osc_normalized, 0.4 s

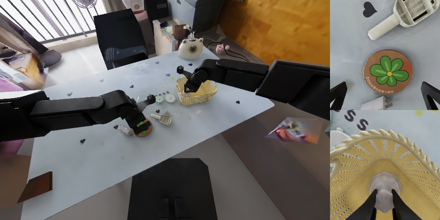R 605 -91 47, 17 28 -94, 86 -52 0, 19. L 414 145 68, 10 -13 -99, -83 -56 -1, 99. Base. Camera 217 24 502, 50 2 -87, -1 -100 -2

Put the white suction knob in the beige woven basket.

[-0.001, 0.001, -0.005, 0.000, 0.000, 0.000, 1.00, -0.009, -0.025, -0.002, -0.010, 0.003, -0.012, -0.98, 0.000, 0.000, 0.000]
